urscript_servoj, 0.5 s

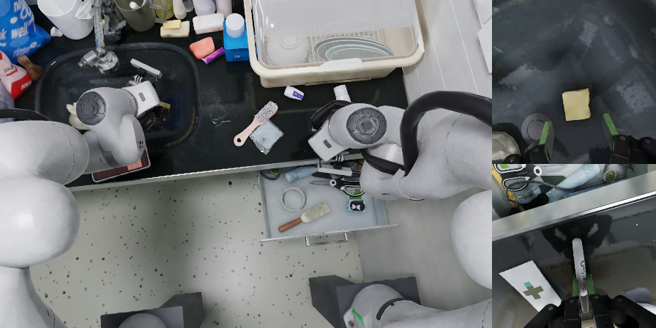R joints -5 21 3 -141 -70 176 -103, 497 -248 21, 29 -5 -96, 16 99 -1, 11. L joints 11 43 -14 -121 -2 184 33, 638 247 -36, 35 -15 -93, -44 -90 -2, 65. Camera 225 14 990, 20 -2 -98, -11 -99 0
servoj([-0.0879, 0.3691, 0.0499, -2.4626, -1.2214, 3.0747, -1.7939]) # right
rq_move(223) # right
servoj([0.1966, 0.7561, -0.2486, -2.1121, -0.0398, 3.2094, 0.5690]) # left
rq_move(66) # left

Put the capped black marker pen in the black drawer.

servoj([-0.2026, 0.2241, 0.1949, -2.5711, -0.9825, 3.0237, -2.0154]) # right
rq_move(255) # right
